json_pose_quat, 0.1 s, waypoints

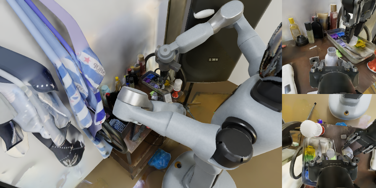R 479 -106 110, 6 -9 -99, -19 98 -10, 32. L 480 -33 39, 75 -35 -57, -42 -91 0, 43. Camera 61 533 917, 45 -46 -77, -72 -69 0
{"right": {"position": [0.479, -0.106, 0.110], "rotation": [0.023, -0.095, 0.994, -0.049], "gripper": 0.032}, "left": {"position": [0.480, -0.033, 0.039], "rotation": [0.102, 0.864, -0.191, 0.455], "gripper": 0.043}}

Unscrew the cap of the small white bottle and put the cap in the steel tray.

{"right": {"position": [0.479, -0.119, 0.105], "rotation": [0.017, -0.090, 0.995, -0.040], "gripper": 0.015}, "left": {"position": [0.477, -0.032, 0.037], "rotation": [0.097, 0.866, -0.192, 0.451], "gripper": 0.025}}
